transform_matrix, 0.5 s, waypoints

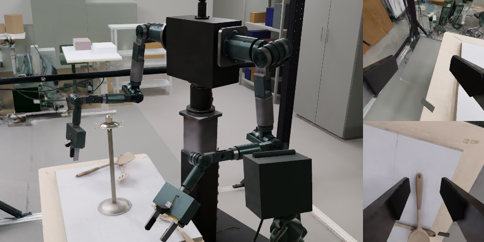R 497 -445 111, 16 -2 -99, -9 -100 0, 44. L 602 411 179, 74 1 -67, 0 -100 -1, 80. Base. Camera 1249 1337 978, -59 -73 -34, -78 63 0
right matrix: 0.984 -0.091 0.155 0.497 -0.090 -0.996 -0.017 -0.445 0.156 0.003 -0.988 0.111; gripper: 0.044
left matrix: 0.670 0.004 0.742 0.602 -0.004 -1.000 0.009 0.411 0.742 -0.008 -0.670 0.179; gripper: 0.080
base: 0.000 0.000 0.000

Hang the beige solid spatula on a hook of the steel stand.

right matrix: 0.992 -0.115 -0.042 0.472 -0.115 -0.993 0.006 -0.431 -0.042 -0.001 -0.999 0.088
left matrix: 0.671 0.004 0.742 0.602 -0.003 -1.000 0.009 0.411 0.742 -0.008 -0.671 0.179
base: 0.000 0.000 -0.001
